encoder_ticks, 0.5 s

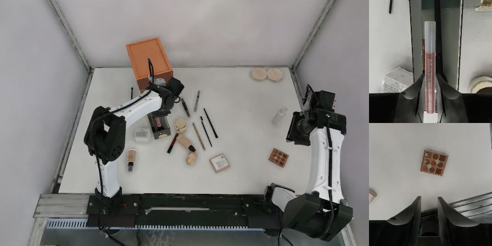R joints -19 63 64 -67 0 0, 202 -374 196, 40 -14 -91, -33 -94 0, 23. L joints -33 112 86 -49 -35 -43, 377 154 100, 50 36 -79, 32 -92 -22, 13. Camera -171 12 940, 51 2 -86, 1 -100 -1
1833,2761,2782,1289,2047,2050,23,1669,3317,3027,1489,1646,1560,13

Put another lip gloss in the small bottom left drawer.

1833,2761,2782,1289,2047,2050,23,1674,3325,3040,1495,1634,1565,0
